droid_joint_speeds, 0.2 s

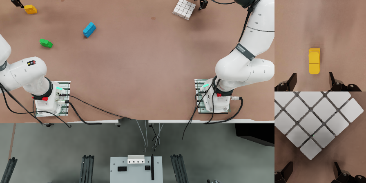R joints -4 40 7 -104 -8 144 -98, 646 -490 12, 0 0 -100, 96 28 0, 84. L joints 24 32 -5 -102 4 134 98, 620 748 100, 0 0 -100, -99 -16 0, 69. Camera -289 -20 1163, 24 -1 -97, -2 -100 0

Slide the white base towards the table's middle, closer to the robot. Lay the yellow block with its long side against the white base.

[0.04, -0.03, 0.01, -0.05, -0.01, 0.02, 0.06, 0.05, -0.04, 0.14, 0.01, -0.02, 0.03, 0.17, -0.07, 0.23]
